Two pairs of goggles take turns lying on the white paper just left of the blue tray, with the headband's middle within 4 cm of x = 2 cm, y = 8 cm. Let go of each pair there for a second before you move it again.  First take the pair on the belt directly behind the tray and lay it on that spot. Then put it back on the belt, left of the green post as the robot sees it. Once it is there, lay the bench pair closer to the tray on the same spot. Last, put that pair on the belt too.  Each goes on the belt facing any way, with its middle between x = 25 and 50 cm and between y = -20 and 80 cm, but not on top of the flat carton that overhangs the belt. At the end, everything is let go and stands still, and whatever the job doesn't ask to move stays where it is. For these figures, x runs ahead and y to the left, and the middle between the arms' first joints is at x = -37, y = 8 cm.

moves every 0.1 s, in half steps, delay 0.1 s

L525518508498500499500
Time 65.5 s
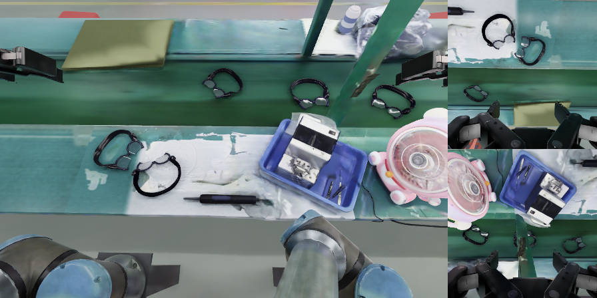C562 R594582330502588548400500503087 L411579334500587549400500502088

L549536515497502495500
L590562529494504491500
L608576537493504489500
L627586545491504488500
L625584547493504487500
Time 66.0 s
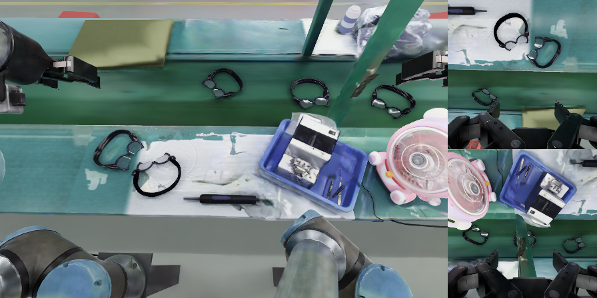C562 R594582330502588548400500503087 L426591339506589546400505504088

L626582549491504488495
L624582551491504488495
L625580555491504488493
L624578558493504487500
L624576560493504487494
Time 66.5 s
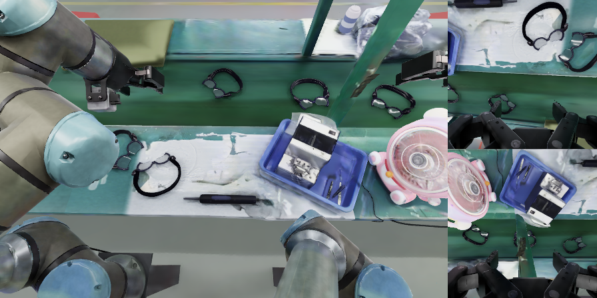C562 R594582330502588548400500503087 L454609351516590540401515506082

L622578560491504488500
L623574564491504488492
L624572566491504488500
L624570568491504488491
L623570570491504488495
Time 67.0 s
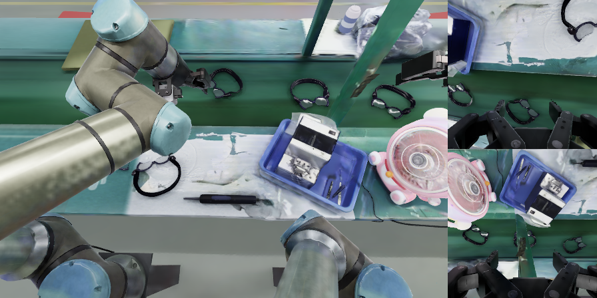C562 R594582330502588548400500503087 L481626365525591533403524507073

L623568572493504487490
L622568575493504487494
L622566575493504487489
L620564577491504488494
L621564579491504488489
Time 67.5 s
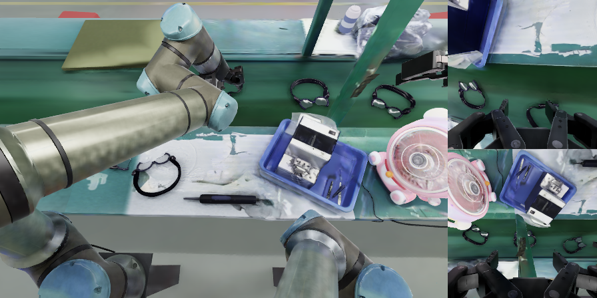C562 R594582330502588548400500503087 L508641381535590526406534508060

L621564581491504488494
L619564581491504488488
L619562581491504488493
L618560584493504487487
L616560586493504487492
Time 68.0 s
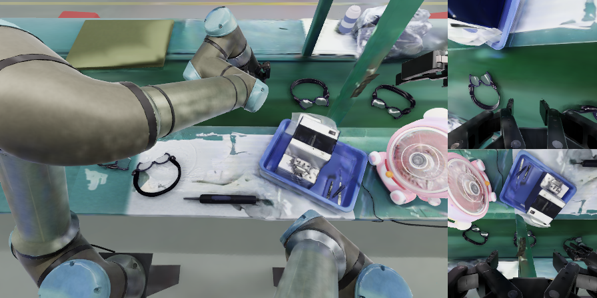C562 R594582330502588548400500503087 L535655400544588519410543509045

L616560586491504488486
L616560586491504488492
L592550570493504489490
L569538553494502493500
L533520525
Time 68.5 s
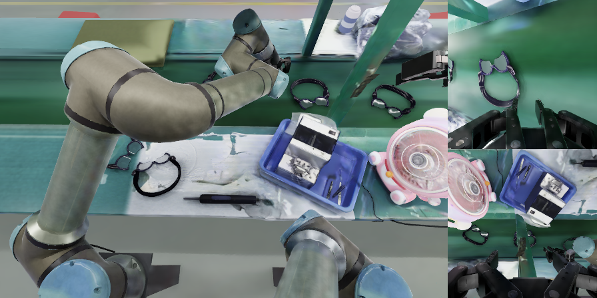C562 R594582330502588548400500503087 L559667418552584513415552509030

L515508511
hold
hold
hold
L512512499500502498500
L524524498501504498500
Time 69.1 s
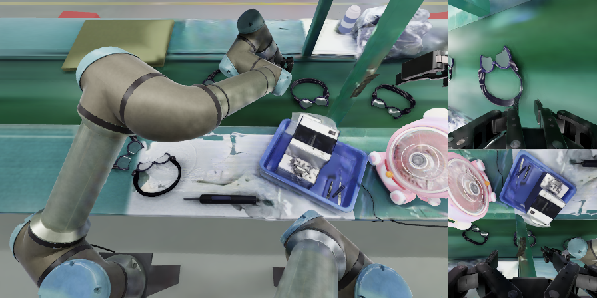C562 R594582330502588548400500503087 L562669420553584511415552508028

L540544496500506500500
L548554494
L542552496
L532546496
L518530500
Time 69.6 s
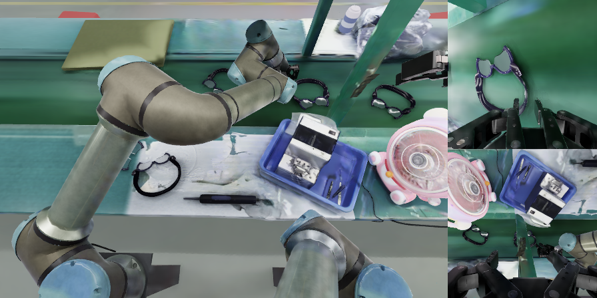C562 R594582330502588548400500503087 L570678419553584510415552510028

L514524499
L510518500502502500489
L512520499502502500489
L508516500500502500482
L506512500500500500492
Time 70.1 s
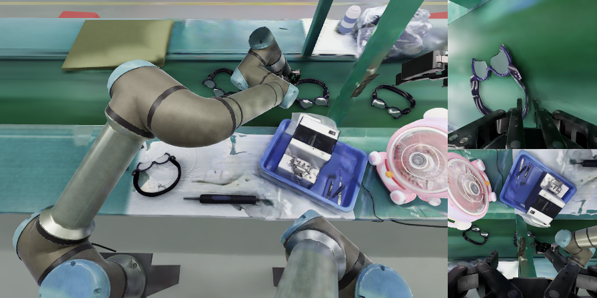C562 R594582330502588548400500503087 L573683419554584510416553511017

L504506499500500500484
L502506500500500500490
L500506498500500500491
L500506500498500500495
L498486500500500500495
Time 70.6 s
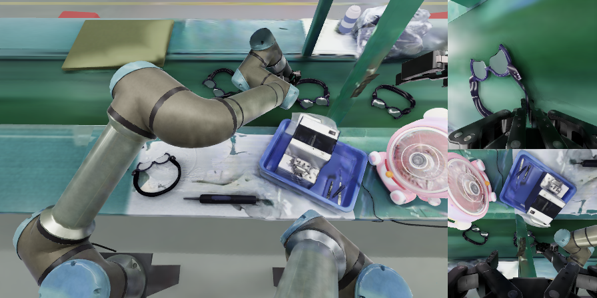C562 R594582330502588548400500503087 L574683419554584510416553511006

L498468500499500502495
L482444500
L472426503
L464434503
L468454502
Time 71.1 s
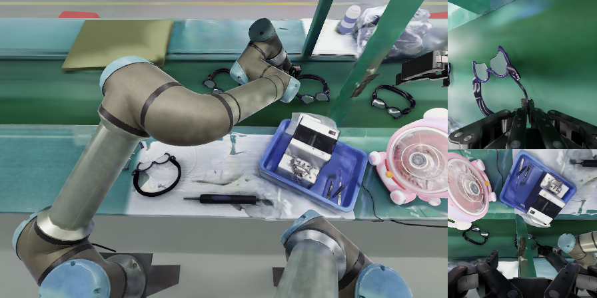C562 R594582330502588548400500503087 L571674419553584509415552511005

L480478503
L492488502
L499496502
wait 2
L482480484
L463464468
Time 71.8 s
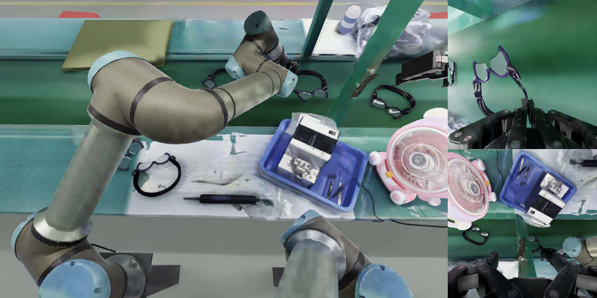C562 R594582330502588548400500503087 L567670419553584509415552511005

L423448447500502498496
L397448441501506498496
L373456431502508500496
L373466429502510500496
L375478420500510500496
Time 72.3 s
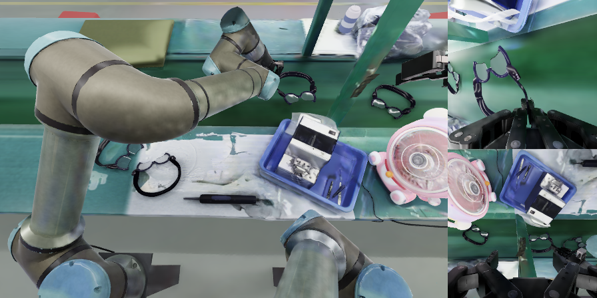C562 R594582330502588548400500503087 L548661407554584508416553514005

L378482415500512500496
L386490405500512500496
L388494400500512500496
L395500394500510500496
L396502390500510500495
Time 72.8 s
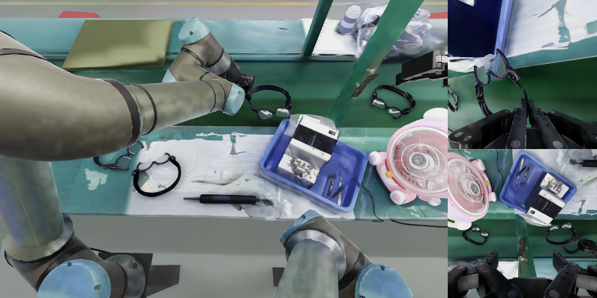C562 R594582330502588548400500503087 L521658386554584503418553521005

L402506387500510500496
L403508384500510500496
L409512383500510500496
L411514382500510500496
L418528385500510500496
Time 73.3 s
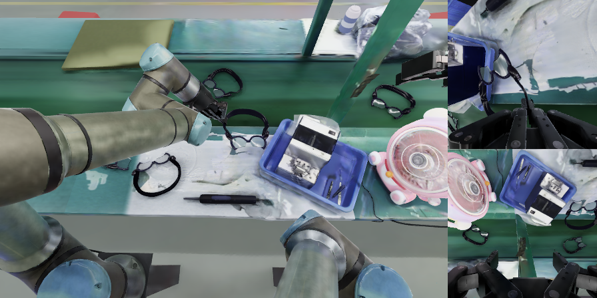C562 R594582330502588548400500503087 L499660360554584498419552528005

L421540390500510500496
L443570419500506500496
L460590448
L482592478
L486580487
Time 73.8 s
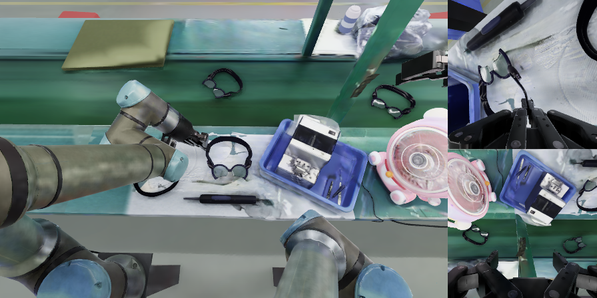C562 R594582330502588548400500503087 L485674341554584496421553532005

L495552497
L497536497
L500516498500502500514
L500508498500502500506
L500504498500502500505
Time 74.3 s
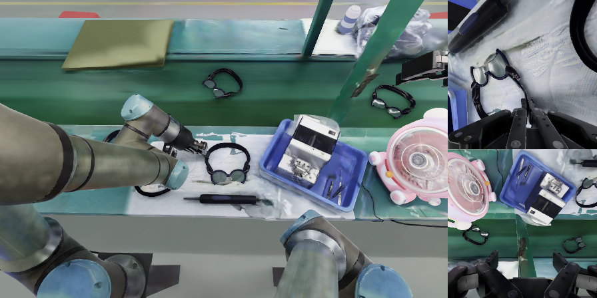C562 R594582330502588548400500503087 L484683340554584496421553532010

hold
hold
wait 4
L496494501
L491486504
L484472508500500500512
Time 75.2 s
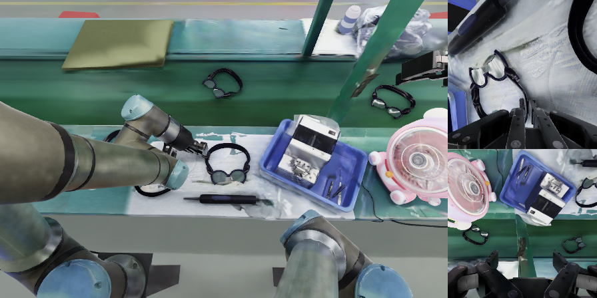C562 R594582330502588548400500503087 L484683340554584495421553533011

L480462511500500500512
L482462509500500500522
L485468508500500500512
L493482504502500500510
L497492503
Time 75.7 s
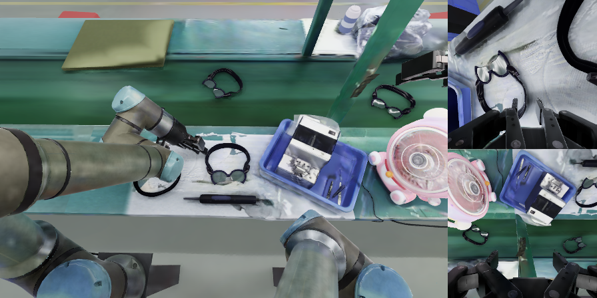C562 R594582330502588548400500503087 L480676341554584495421552532032

hold
hold
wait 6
L503508497500500500495
L507516496500500500495
L513526493498500500495
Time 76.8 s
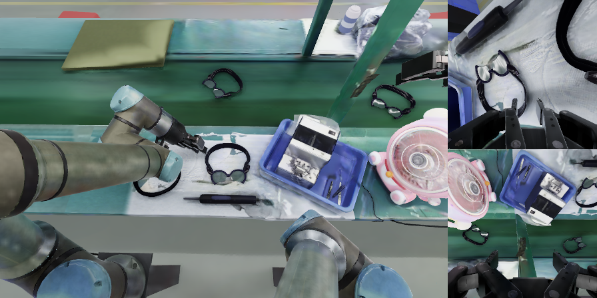C562 R594582330502588548400500503087 L480676342554584496421552533031

L515528492
L513524493
L509518496
L507516496500500500489
L509518496500500500489
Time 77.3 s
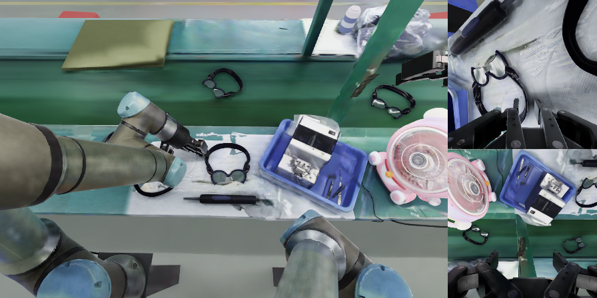C562 R594582330502588548400500503087 L483681340554584495421553533028

L507516496500500500482
L506510499500498500492
L502506500500498500484
L501504498500500500490
L500502498500500500491
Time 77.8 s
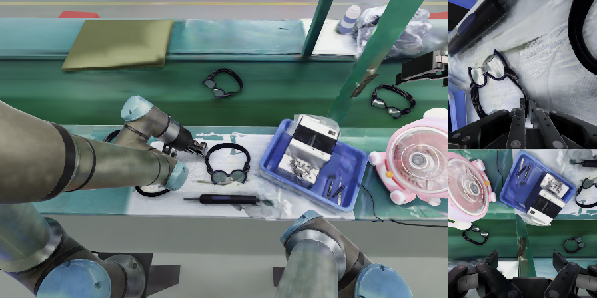C562 R594582330502588548400500503087 L484683340554584496421553532008

L500502498498500500495
L499470502498500500495
L500436508498500500495
L500416525
L503426536
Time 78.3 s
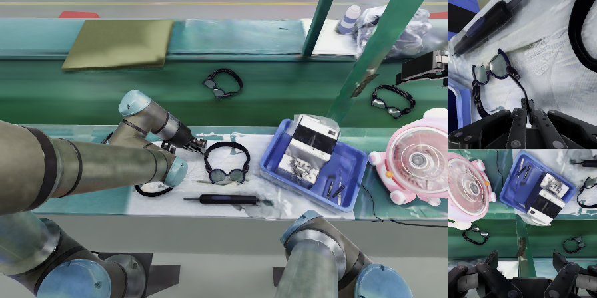C562 R594582330502588548400500503087 L484677341554584495421552532005

L501458531
L501480514
hold
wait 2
L483482523
L468468543
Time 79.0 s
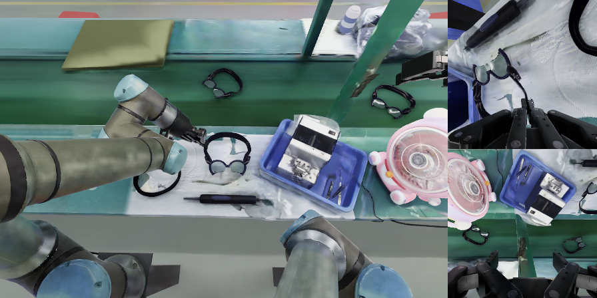C562 R594582330502588548400500503087 L484670345554584495421553532005

L436460584
L419468605
L403482623
L404494621
L405502623
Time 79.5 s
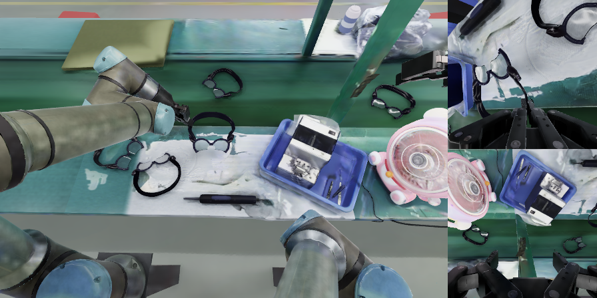C562 R594582330502588548400500503087 L468663365554584496421553532005

L403500623
L403502623
L403500623
L406512620
L409522615
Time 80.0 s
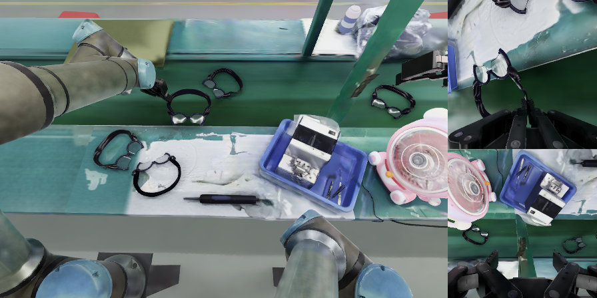C562 R594582330502588548400500503087 L447663393554584496421553532005

L429558588
L448584565
L473594532
L486582518
L497556505
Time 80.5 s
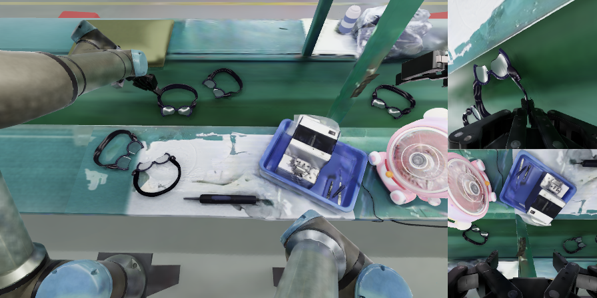C562 R594582330502588548400500503087 L434677409554584496421553532005

L498538500
L498516500500500500514
L498510499500500500506
L498506499500500500506
L500504498
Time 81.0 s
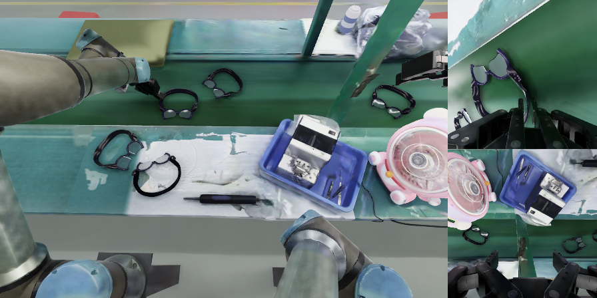C562 R594582330502588548400500503087 L434683410554584496421553532013

hold
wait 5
L496494501
L490486502
L483472506500500500512
L478458512500500500512
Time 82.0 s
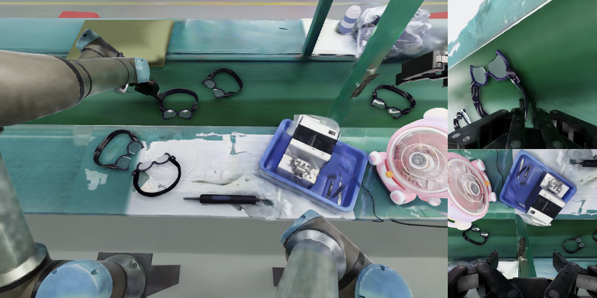C562 R594582330502588548400500503087 L433683409554584495421553532011

L468438514500500502514
L463426516
L479416474501490522505
L504418433500478539500
L542446386498470558500
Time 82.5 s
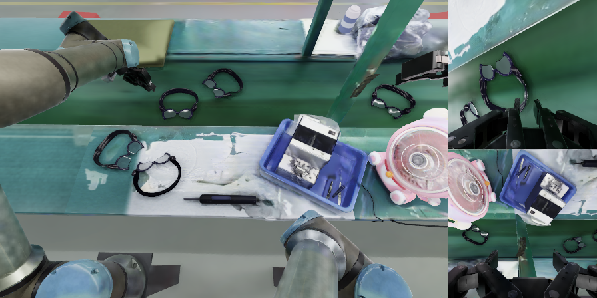C562 R594582330502588548400500503087 L427669408548587496417547529026

L562478375499468560500
L578502365497468563500
L578502365499468560500
L578502367497468561500
L577502363499468562500
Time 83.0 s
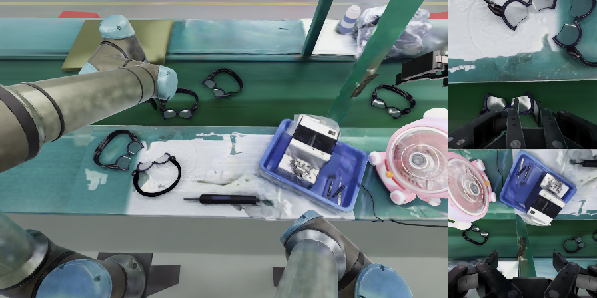C562 R594582330502588548400500503087 L442666380503600501400503505028

L578500365497468563500
L579500363499468562500
L580502365497468561500
L579502363499468560500
L564500393498474548500
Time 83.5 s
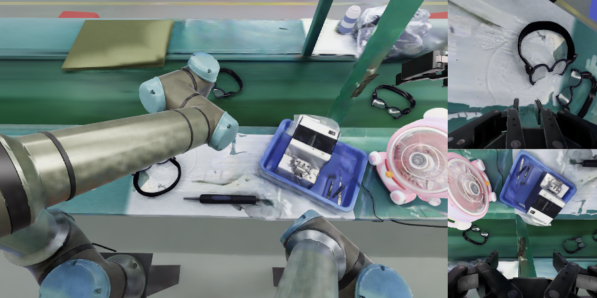C562 R594582330502588548400500503087 L459667348456590493412456481028

L548500420499480537500
L524500463499490519500
L512500483500496508500
hold
hold
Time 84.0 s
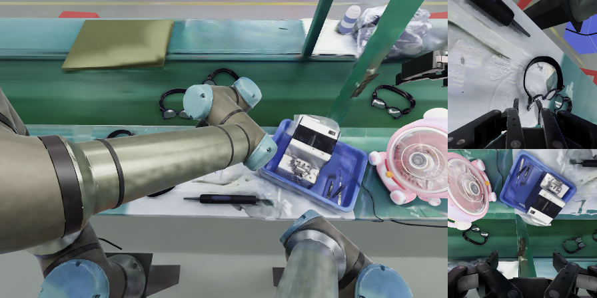C562 R594582330502588548400500503087 L467667335439578486427438472028

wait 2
L497510486498498499500
L492524475495494497500
L483544457491490496500
L479554450491488496500
L473556457491492498500
L474548471496494499500
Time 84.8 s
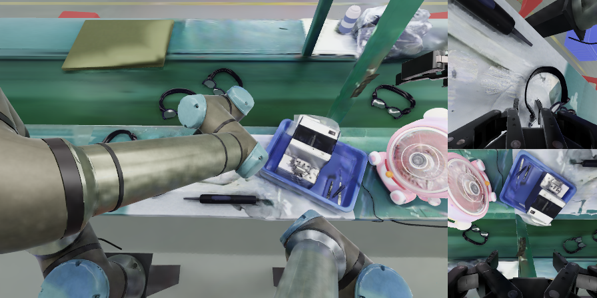C562 R594582330502588548400500503087 L464674328442579479427439471028

L479532489
L484524492
L489514497500500500482
L491512496500500500482
L494506500500500500473
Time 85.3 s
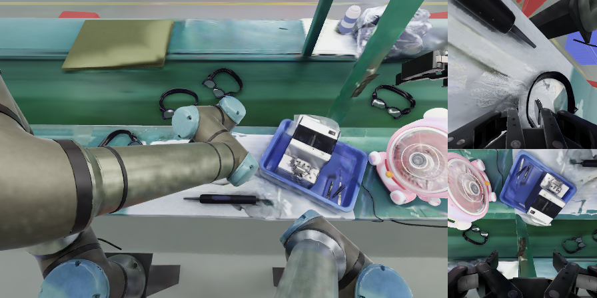C562 R594582330502588548400500503087 L460681325443579477427439471021

L496504501500500500486
L498502500500500500491
hold
L498470500
L498440500
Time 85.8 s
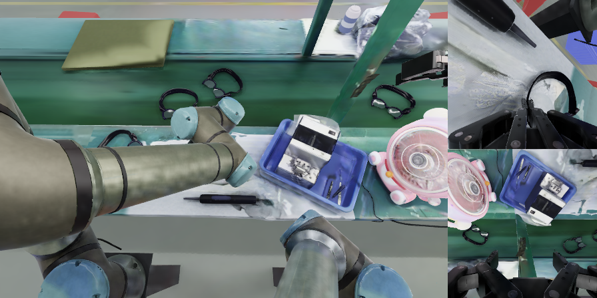C562 R594582330502588548400500503087 L460681325443579477427439470005

L500420502
L500426502
L500454502
L500478502
hold
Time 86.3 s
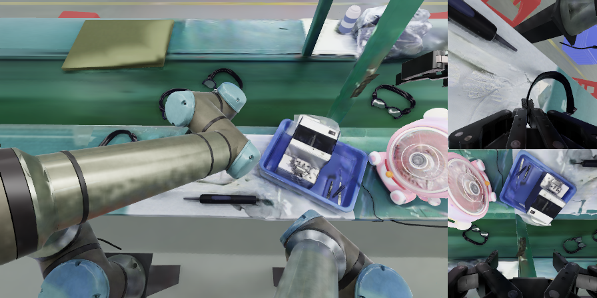C562 R594582330502588548400500503087 L460668325443579477427439471004

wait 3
L521486511
L544472520500498500497
L586466538500486500497
L609470547498476500497
L628482557498464500497
